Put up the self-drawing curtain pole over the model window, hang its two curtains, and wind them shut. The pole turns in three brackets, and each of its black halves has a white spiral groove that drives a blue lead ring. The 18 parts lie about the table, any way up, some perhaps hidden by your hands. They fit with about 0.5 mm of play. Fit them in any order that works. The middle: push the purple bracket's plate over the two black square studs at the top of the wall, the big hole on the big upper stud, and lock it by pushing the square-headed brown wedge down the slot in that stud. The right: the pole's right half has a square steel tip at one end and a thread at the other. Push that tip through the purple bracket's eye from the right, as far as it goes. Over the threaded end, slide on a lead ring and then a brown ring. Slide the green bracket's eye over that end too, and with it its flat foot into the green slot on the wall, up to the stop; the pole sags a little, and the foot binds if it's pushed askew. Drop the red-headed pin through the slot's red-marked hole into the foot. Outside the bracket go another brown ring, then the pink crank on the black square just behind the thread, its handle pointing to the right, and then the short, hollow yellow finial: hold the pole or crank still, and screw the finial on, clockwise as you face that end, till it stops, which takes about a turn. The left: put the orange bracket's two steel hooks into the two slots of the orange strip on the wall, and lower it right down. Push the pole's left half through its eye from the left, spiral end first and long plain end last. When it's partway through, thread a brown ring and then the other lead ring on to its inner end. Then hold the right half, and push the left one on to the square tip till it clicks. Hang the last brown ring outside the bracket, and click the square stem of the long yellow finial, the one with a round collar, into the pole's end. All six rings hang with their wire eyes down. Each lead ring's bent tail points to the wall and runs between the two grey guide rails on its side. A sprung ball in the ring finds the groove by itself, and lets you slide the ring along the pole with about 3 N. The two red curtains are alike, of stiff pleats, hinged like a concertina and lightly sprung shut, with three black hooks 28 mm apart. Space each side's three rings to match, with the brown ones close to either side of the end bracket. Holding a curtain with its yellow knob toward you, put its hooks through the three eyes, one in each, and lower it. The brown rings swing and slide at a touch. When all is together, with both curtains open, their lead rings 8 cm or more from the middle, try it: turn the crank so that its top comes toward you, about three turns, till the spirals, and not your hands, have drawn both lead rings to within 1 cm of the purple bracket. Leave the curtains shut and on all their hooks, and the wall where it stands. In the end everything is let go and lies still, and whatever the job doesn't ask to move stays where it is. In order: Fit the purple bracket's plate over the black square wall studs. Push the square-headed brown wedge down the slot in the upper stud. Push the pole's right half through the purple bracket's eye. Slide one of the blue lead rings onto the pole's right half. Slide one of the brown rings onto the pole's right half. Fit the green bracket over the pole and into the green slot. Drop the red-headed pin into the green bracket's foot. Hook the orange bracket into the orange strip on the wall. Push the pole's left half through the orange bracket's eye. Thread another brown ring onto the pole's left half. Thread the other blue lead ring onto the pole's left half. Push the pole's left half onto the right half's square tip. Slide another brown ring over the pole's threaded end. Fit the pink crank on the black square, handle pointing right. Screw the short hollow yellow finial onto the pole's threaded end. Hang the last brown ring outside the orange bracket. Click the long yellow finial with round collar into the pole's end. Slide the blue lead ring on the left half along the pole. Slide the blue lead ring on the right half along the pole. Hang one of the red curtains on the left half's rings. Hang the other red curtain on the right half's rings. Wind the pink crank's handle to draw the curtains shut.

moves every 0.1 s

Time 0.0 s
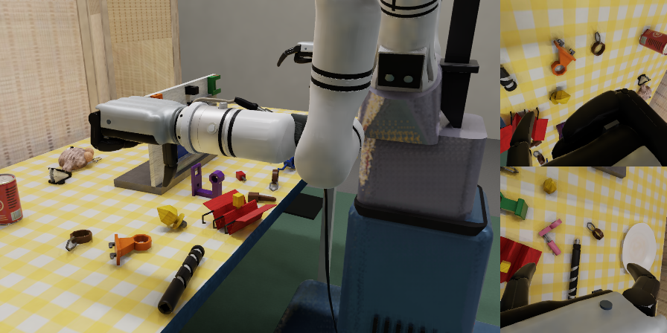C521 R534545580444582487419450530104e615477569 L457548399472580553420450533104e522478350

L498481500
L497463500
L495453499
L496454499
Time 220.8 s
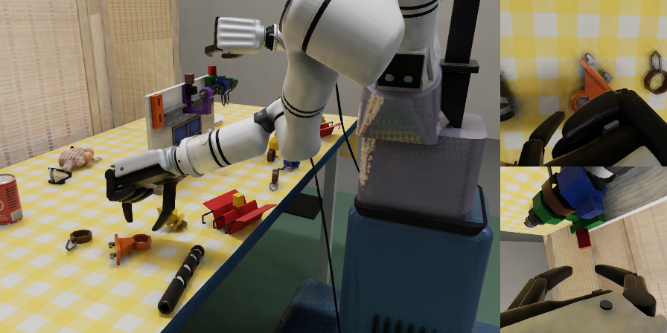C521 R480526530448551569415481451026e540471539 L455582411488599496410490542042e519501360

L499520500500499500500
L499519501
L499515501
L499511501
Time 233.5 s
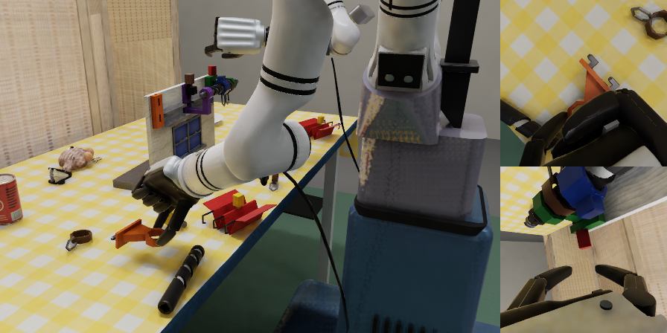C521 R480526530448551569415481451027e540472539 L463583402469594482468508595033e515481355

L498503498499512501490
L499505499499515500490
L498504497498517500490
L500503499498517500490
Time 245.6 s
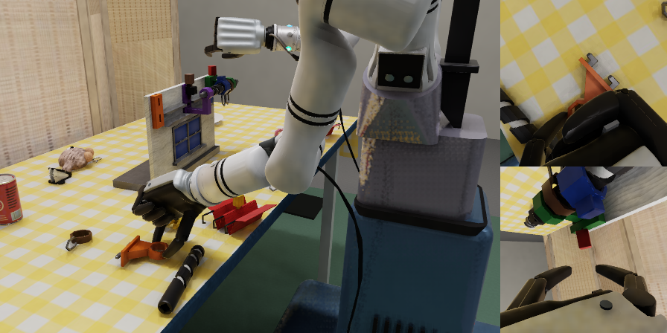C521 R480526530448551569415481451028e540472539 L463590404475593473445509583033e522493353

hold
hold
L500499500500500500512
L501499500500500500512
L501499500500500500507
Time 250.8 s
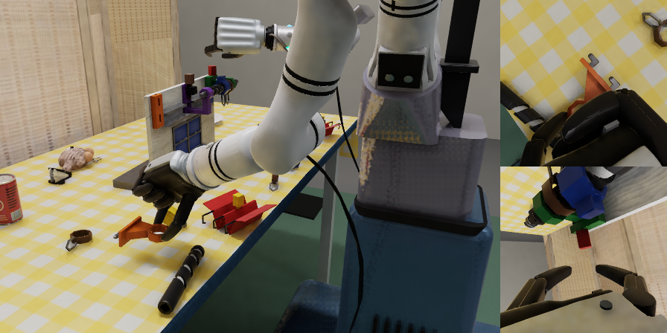C521 R480526530448551569415481451028e540472539 L464581403472594479455507589033e520482351

L496503497498511502490
L497504498500514501490
L496503496498511502490
L497503498498512502490
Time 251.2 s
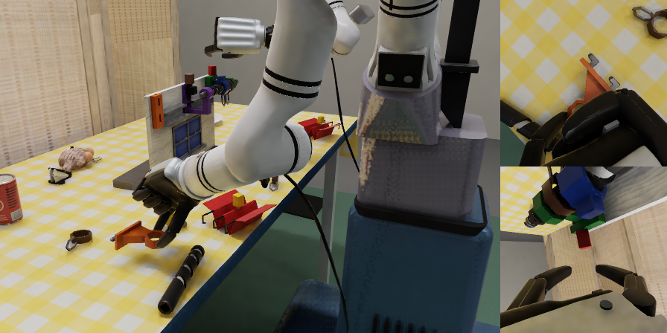C521 R480526530448551569415481451028e540472539 L463583402469593482470508595033e516482354

L499504499500516500490
L497504497498518500490
L497502498498518500490
L498500501499511501490
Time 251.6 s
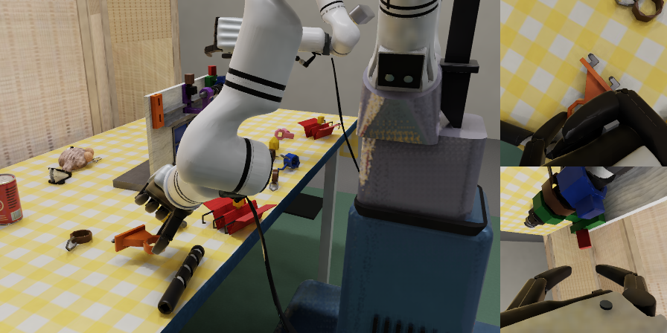C521 R480526530448551569415481451028e540472539 L463585400467594488491510599033e510483359

L499500502499504501490
L501500503
hold
hold
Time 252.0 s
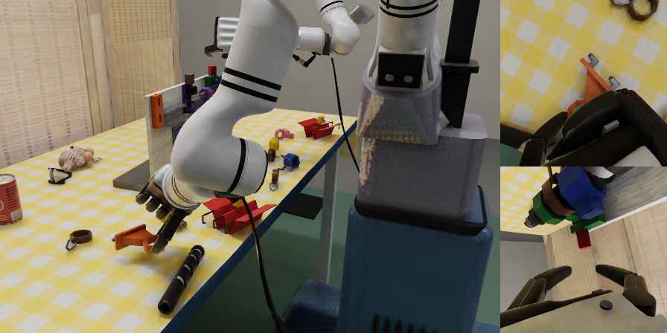C521 R480526530448551569415481451028e540472539 L463585400467594488493510599033e510484359

hold
L500504501
L500508501501500501490
L501508501
L501507501
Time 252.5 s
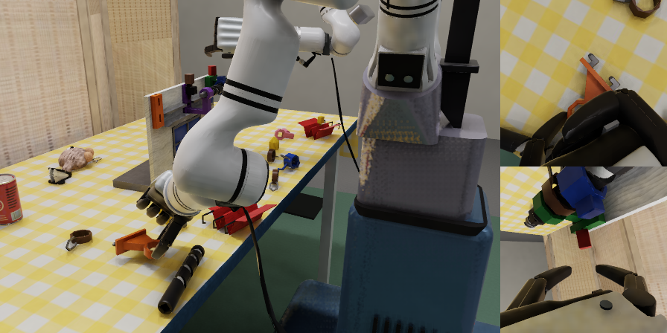C521 R480526530448551569415481451028e540472539 L463587400466593488493510599033e510487360

L500507501
L501507501
L502506501
L501505501
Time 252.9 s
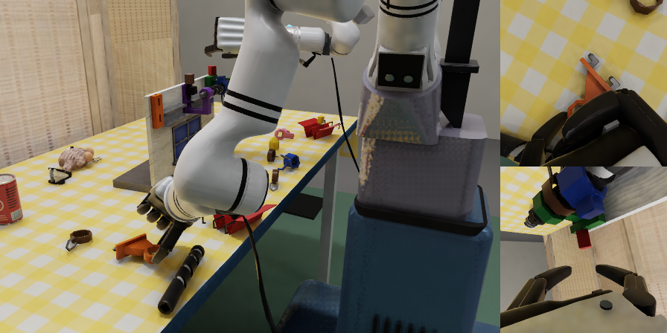C521 R480526530448551569415481451028e540472539 L463590401466593488493510599033e510489361

L501503500
hold
hold
hold
L500501501500499501514
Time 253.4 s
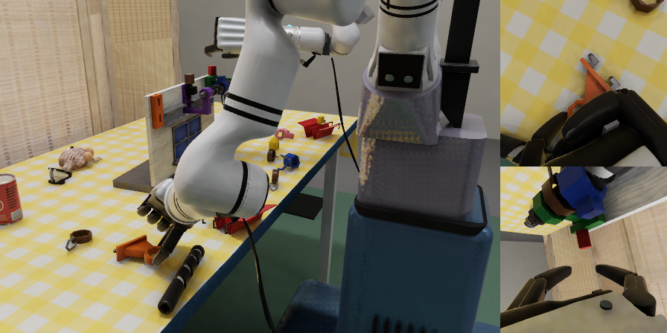C521 R480526530448551569415481451028e540472539 L463590401465593488493510599033e511490361

L500501500500499501507
hold
hold
hold
hold
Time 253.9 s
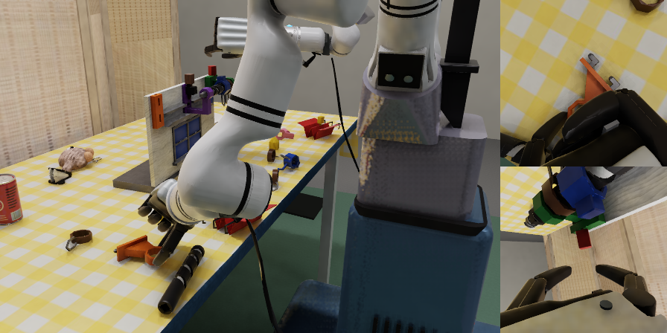C521 R480526530448551569415481451028e540472539 L463590401465593488492509599033e511490360

L500499500500500500512
L500498500500500500512
L500498500500500500507
hold
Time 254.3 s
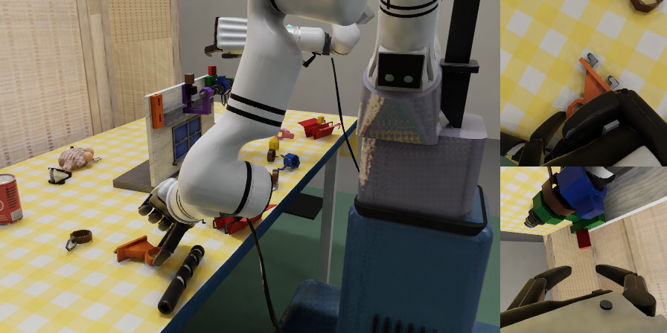C521 R480526530448551569415481451028e540472539 L463590401465593489492509599038e511489360

L501494500
L503489501
L507478502
L510470503
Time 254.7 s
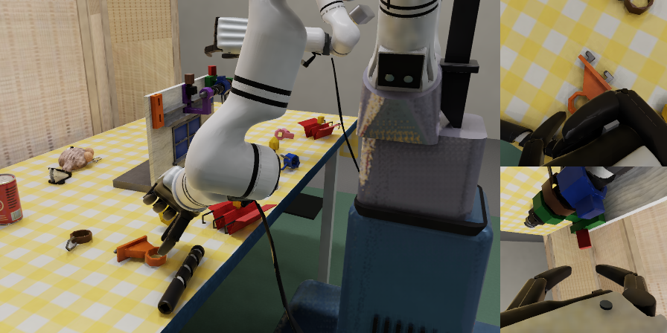C521 R480526530448551569415481451028e540472539 L466584402465593489492509599038e511484358

L506480501
L500493498
L499500498
hold
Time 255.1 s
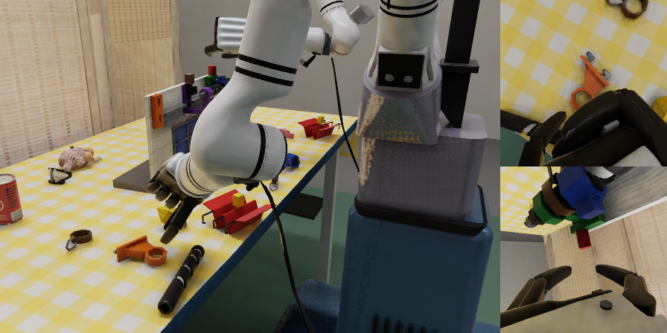C521 R480526530448551569415481451028e540472539 L467581402465593489492509599039e511479357

hold
L500501498501503500508
L500502496502506499508
L501501499501505500505
hold
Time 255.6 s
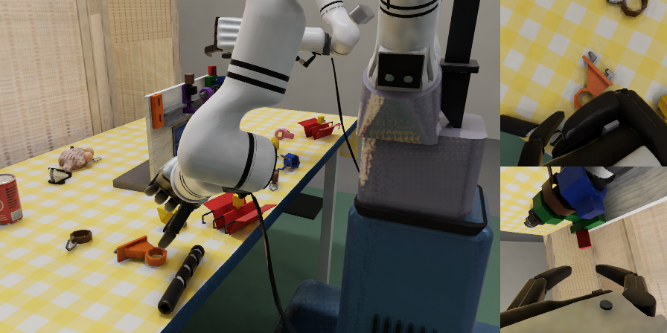C521 R480526530448551569415481451028e540472539 L466581400465593491496508600042e511481358

L501499502
hold
hold
L498507501
L495515500
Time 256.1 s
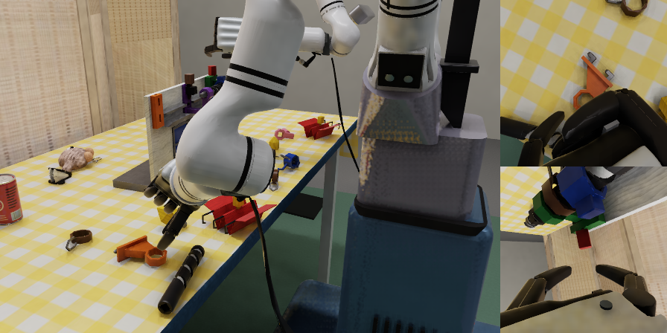C521 R480526530448551569415481451028e540472539 L466583400465593491497508600042e511483359

L494518500
L495517501
L496513501
L498510501
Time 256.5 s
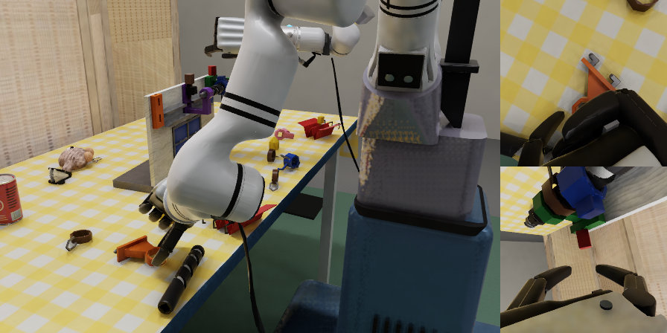C521 R480526530448551569415481451028e540472539 L463589400465593491497508600042e511491361

L499506501500501500491
L500504502500501500491
L500502502500501500462
L500500501500501500464
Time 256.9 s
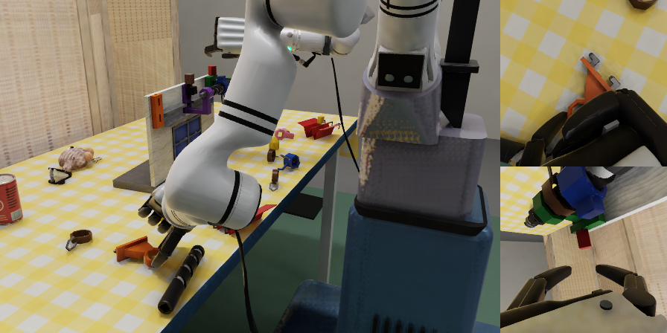C521 R480526530448551569415481451028e540472539 L463590400465593492497508600033e511493362

L500500501500500500473
L500500501500500500473
L500500501500500500473
L500497500
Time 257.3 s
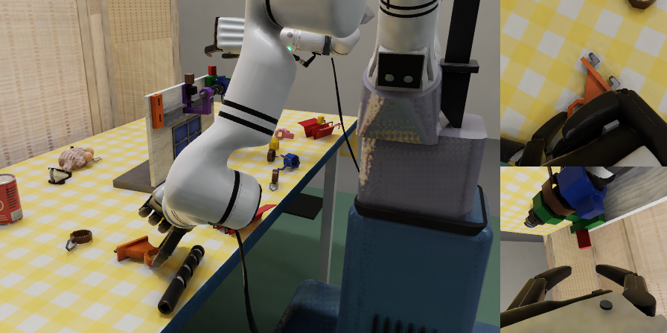C521 R480526530448551569415481451028e540472539 L463590400465593492497508600033e511492362

L500493500
L499485500
L498479500
L497475500
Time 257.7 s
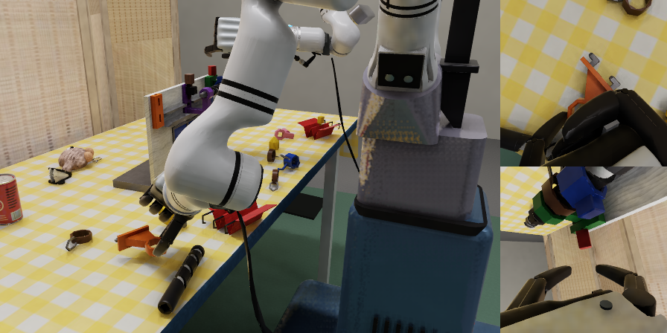C521 R480526530448551569415481451028e540472539 L464584400465593492498508600033e510486360

L497474499
L498484499
L498494499
hold
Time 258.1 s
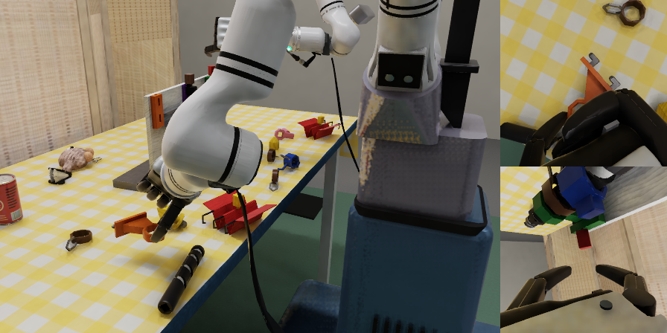C521 R480526530448551569415481451028e540472539 L464579400465593492497508600033e509480359

hold
hold
L499503502501494500490
L499507504501487501490
L501509503501483500490
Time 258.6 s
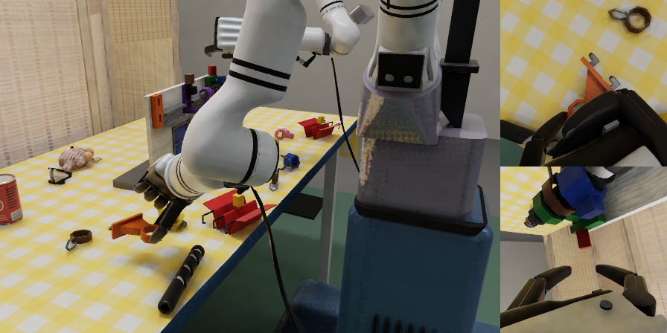C521 R480526530448551569415481451028e540472539 L462581401464593488486507599033e512481357

L503509503502483499490
L502507504502483499490
L504507505501483499490
L504506506501483498490
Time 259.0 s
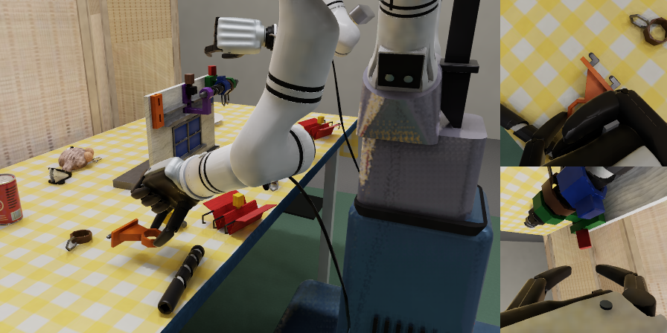C521 R480526530448551569415481451028e540472539 L462583402467592480463507593033e518484353

L505507506501482497490
L504505507501483497490
L506504508501483497490
L504502506501489498490
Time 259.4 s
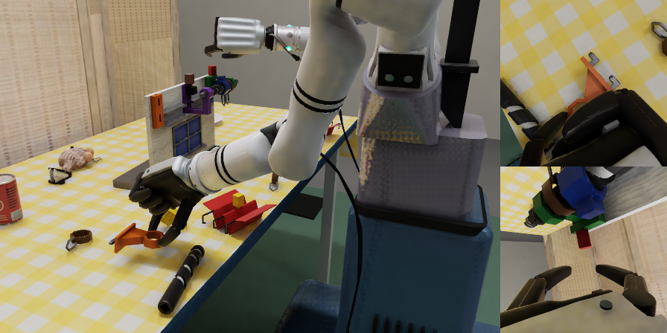C521 R480526530448551569415481451028e540472539 L463584404473592472444509582033e524490351

L505503505503496497490
hold
hold
hold
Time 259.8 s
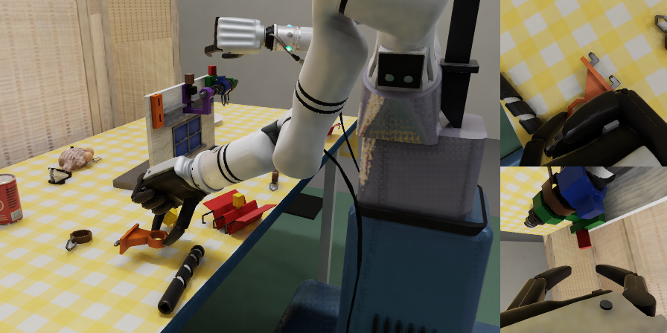C521 R480526530448551569415481451028e540472539 L463585405475593473442509581033e525491351

hold
L500504499
L500508499
L501508501
L501506502500501499490
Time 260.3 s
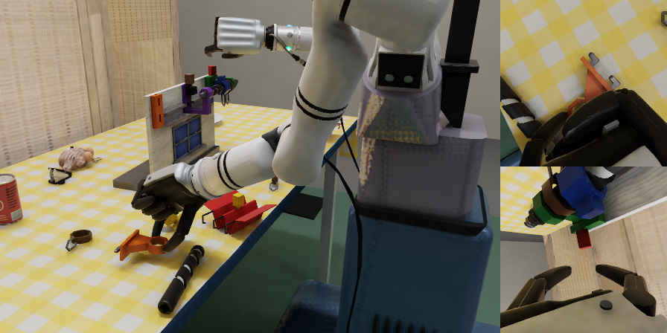C521 R480526530448551569415481451028e540472539 L464587404476593472443509581033e525492352

L500506502
L500506501
L501506501
L500505502
